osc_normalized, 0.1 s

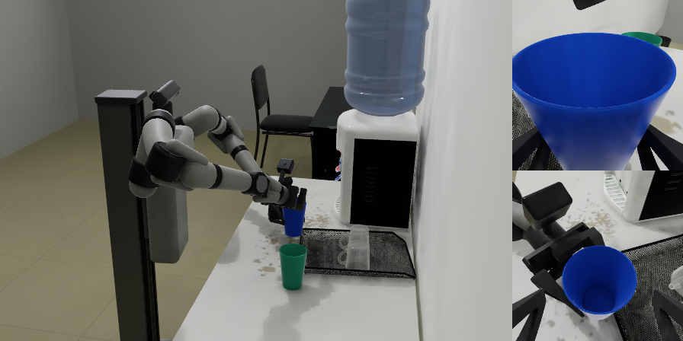R 416 -8 190, 28 81 -51, 95 -31 2, 89. L 426 28 105, 43 -89 -15, -90 -43 1, 66. Base. Camera 490 -1618 873, -10 93 -34, 99 11 0

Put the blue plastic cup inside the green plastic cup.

[-0.003, 0.066, -0.037, 0.007, 0.016, 0.015, -1.00, 0.000, 0.000, 0.000, 0.000, 0.000, 0.000, -0.32, 0.000, 0.000, 0.000]
